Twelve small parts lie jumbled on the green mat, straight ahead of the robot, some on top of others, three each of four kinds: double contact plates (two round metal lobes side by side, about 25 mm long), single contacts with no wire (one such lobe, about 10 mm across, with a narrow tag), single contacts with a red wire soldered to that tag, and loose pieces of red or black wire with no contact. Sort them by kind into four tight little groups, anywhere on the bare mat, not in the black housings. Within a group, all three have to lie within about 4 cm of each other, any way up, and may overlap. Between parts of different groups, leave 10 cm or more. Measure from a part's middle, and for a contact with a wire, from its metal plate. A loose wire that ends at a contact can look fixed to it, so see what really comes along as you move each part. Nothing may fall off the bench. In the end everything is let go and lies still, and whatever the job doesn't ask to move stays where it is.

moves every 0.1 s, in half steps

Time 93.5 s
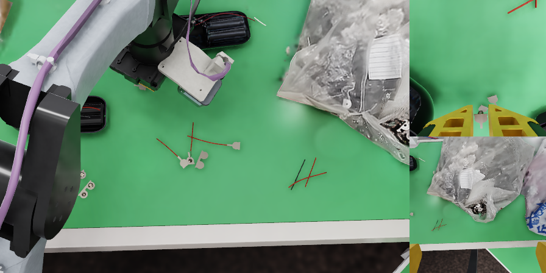C571 R569638316499588547600501501093 L485701342502600501452502412008

L493562503494500502493
L493556503494500502493
L493552503494500502493
L492548501494500502514
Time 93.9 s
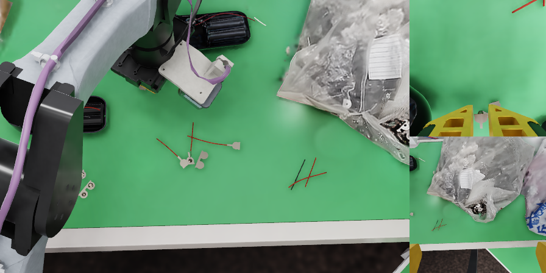C571 R569638316499588547600501501093 L485703342502600502452502412008

L491546499493498503505
L490546497493498503500
L491544499493498503500
L490544497493498503500
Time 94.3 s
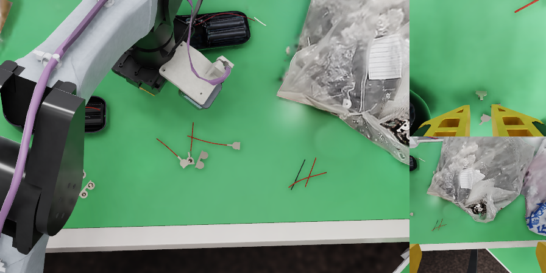C571 R569638316499588547600501501093 L485705342502600501452502412013

L492538497493500503500
L495522498
L497488503
L497460503
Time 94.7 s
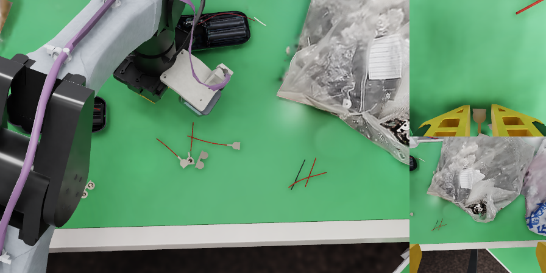C571 R569638316499588547600501501093 L484709341501600498452498413013

L517426472502494499522
L537392439502486499522
L562398391502478499513
L585412352504472499500
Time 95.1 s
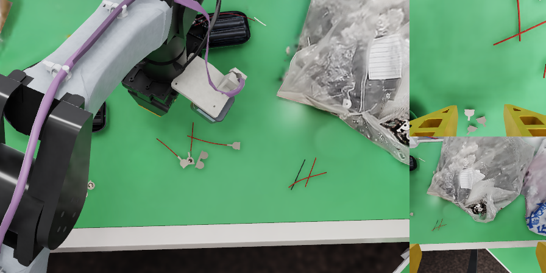C571 R569638316499588547600501501093 L490702333501600498455499411034

L580448348500470500500
L566476375502466499500
L537500435504468499500
L517512477507474495500
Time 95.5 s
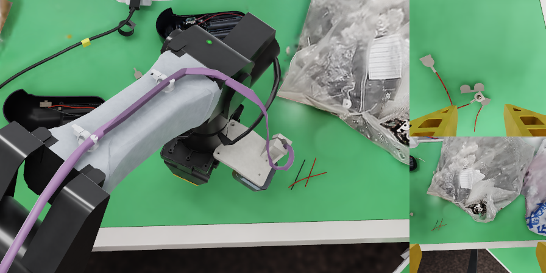C571 R569638316499588547600501501093 L500701312497600494461494408034

L511510507511482494500
L509508512510488492500
L509502512511492494500
L507502508509494495500
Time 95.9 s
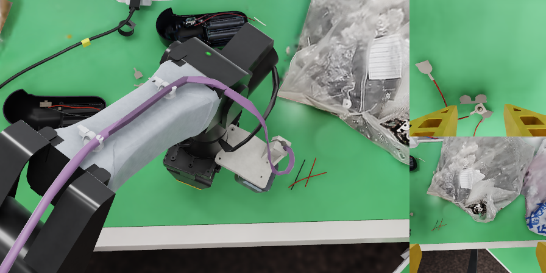C571 R569638316499588547600501501093 L501705312499600497467497406034

L507496508507494495500
L505490509505494496500
L505488507505496496500
L504486505503496497500
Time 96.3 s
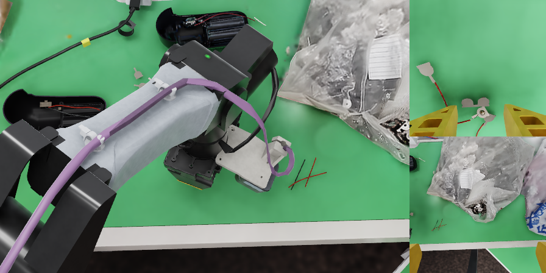C571 R569638316499588547600501501093 L501706313500600498467498406034

L504486505504496499500
L503488503
L503488503
L503488503
L501488504
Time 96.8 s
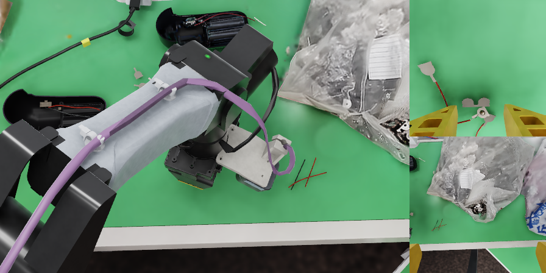C571 R569638316499588547600501501093 L501706313500600498469498405034

L501488504
L501488504
L501488504
L501488504
L501490504
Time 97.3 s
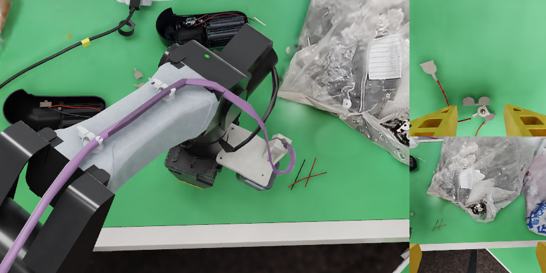C571 R569638316499588547600501501093 L501706313500600499469499405034

L501492504
L501496502
hold
hold
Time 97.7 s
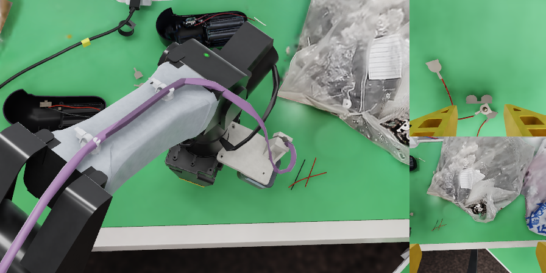C571 R569638316499588547600501501093 L501705313501600499469500405034

hold
L496502501
L495506504
L497514503
L498522501
L498530501
L498538501
L496542501
L495546498
L492544497
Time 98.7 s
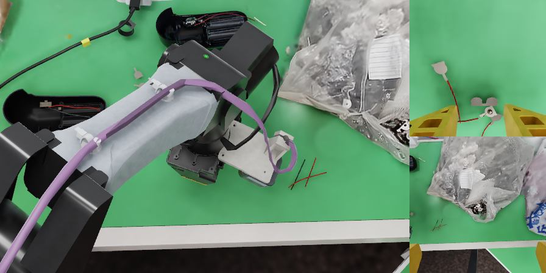C571 R569638316499588547600501501093 L502705314502600501469502405034

L492542495
L491542493495500504500
L491542493495500504500
L490542491495500504500
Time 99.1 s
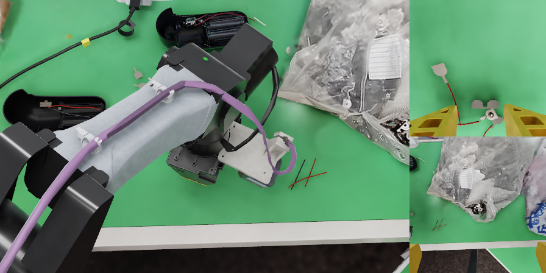C571 R569638316499588547600501501093 L502707314502600501469502405034

L491536493495500504500
L495524498
L498512501
L498506501
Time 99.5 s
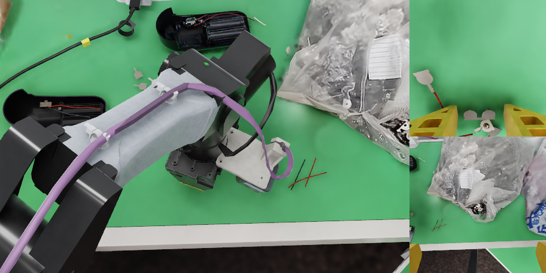C571 R569638316499588547600501501093 L501710313501600500469500405034

L498506501
L498506501498500501465
L498506501498500501465
L497508499498500501479
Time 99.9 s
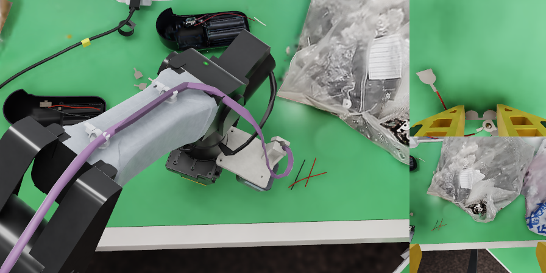C571 R569638316499588547600501501093 L501710314501600500469501405022

L499506498498500501478
L499506498498500501478
L499488498
L499472498
L499446498
L499420498
L496406500
L488402496
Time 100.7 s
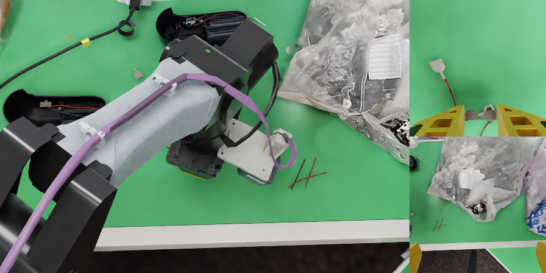C571 R569638316499588547600501501093 L501705314500600498470498405022

L474422488
L468436489
L478448491503504497490
L484460487
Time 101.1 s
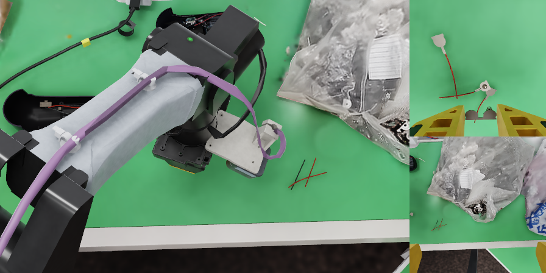C571 R569638316499588547600501501093 L498700315500600499471499404022

L492466484
L494466485
L494466485
L497466486
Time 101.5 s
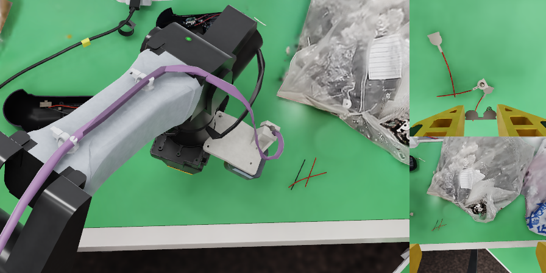C571 R569638316499588547600501501093 L497700314500600498470498405022

L498468488
L499478492
L500490496
hold
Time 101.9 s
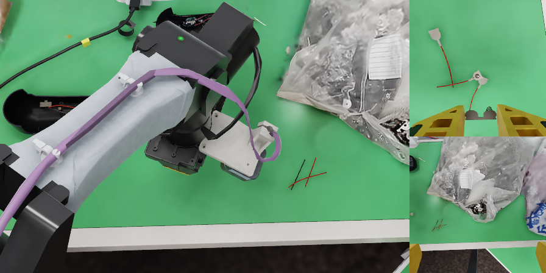C571 R569638316499588547600501501093 L496696313500600499469499405022

hold
hold
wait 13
L474504493502476499490
L447508484502454499490
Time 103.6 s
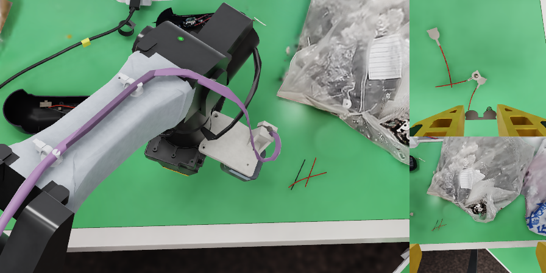C571 R569638316499588547600501501093 L496696313500600499470499405022

L400508467502416499490
L367500460504388499490
L357492460508370499490
L357494460508364499490
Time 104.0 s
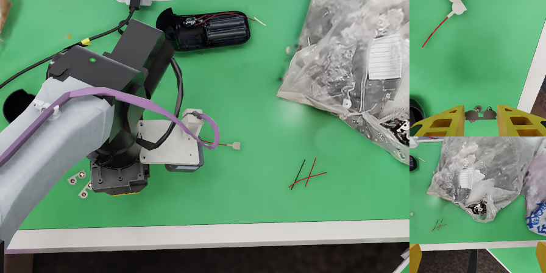C571 R569638316499588547600501501093 L474697306500600498525498403022

L381516463508380499490
L401536469506396500490
L446550482504434500490
L480556497506464500490
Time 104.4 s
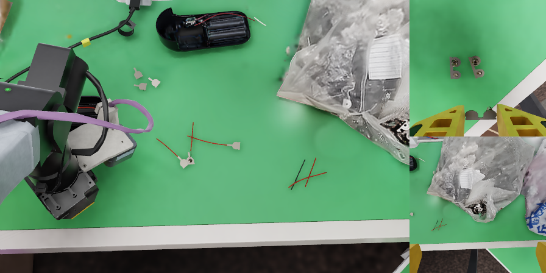C571 R569638316499588547600501501093 L459701300500600498567498426022

L497546508508484499490
L501544508506490500490
L500538504504494499490
L500534500502494499490
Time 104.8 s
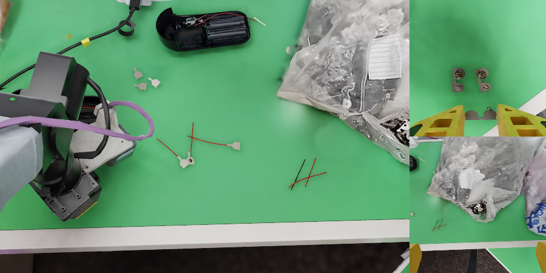C571 R569638316499588547600501501093 L459706302500600501570500429022

L499526496
L499524496
L498520494500496500514
L497520493498496501506
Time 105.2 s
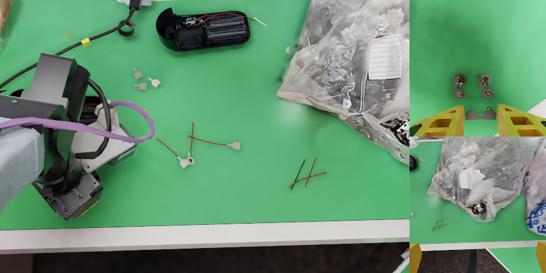C571 R569638316499588547600501501093 L459707302501600502570501429027

L498518490
L498518490
L496516491
L496516489
